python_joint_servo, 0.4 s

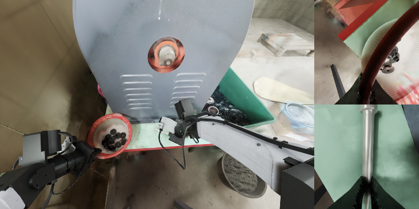R joints 12 108 63 -32 -11 -52, 359 -112 15, 18 23 -96, 90 -44 7, 12. L joints 11 79 40 -28 22 -48, 295 209 66, 42 -31 -85, 69 -50 52, 10. Camera 176 2 551, 57 -9 -82, -9 -99 5
right.servo_j([0.212, 1.883, 1.105, -0.556, -0.194, -0.906])
right.gripper.move(0.012)
left.servo_j([0.195, 1.387, 0.703, -0.487, 0.385, -0.844])
left.gripper.move(0.010)

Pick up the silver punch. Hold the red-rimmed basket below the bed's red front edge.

right.servo_j([0.212, 1.890, 1.112, -0.577, -0.188, -0.914])
right.gripper.move(0.000)
left.servo_j([0.187, 1.377, 0.685, -0.486, 0.370, -0.841])
left.gripper.move(0.000)
